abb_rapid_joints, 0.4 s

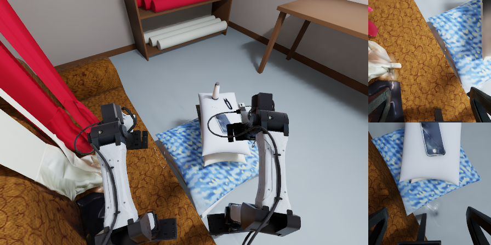R joints -14 77 98 -84 -6 -12, 274 -225 453, 45 -1 -89, -1 -100 0, 98. L joints 12 78 97 -83 5 11, 279 218 451, 46 1 -89, -1 -100 -1, 98. Camera -86 27 1012, 62 -3 -78, -8 -100 -2
T_ROB_R: MoveAbsJ [-13.9,77.5,98.1,-84.4,-6.0,-11.8], vmax, fine, tool0;
T_ROB_R: g_MoveTo 98.2;
T_ROB_L: MoveAbsJ [12.1,77.6,97.2,-82.9,5.3,11.4], vmax, fine, tool0;
T_ROB_L: g_MoveTo 98.2;

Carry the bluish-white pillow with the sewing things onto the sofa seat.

T_ROB_R: MoveAbsJ [-19.2,79.5,95.9,-79.6,-10.4,-15.6], vmax, fine, tool0;
T_ROB_R: g_MoveTo 88.5;
T_ROB_L: MoveAbsJ [9.1,78.2,93.4,-78.2,5.6,8.9], vmax, fine, tool0;
T_ROB_L: g_MoveTo 59.2;
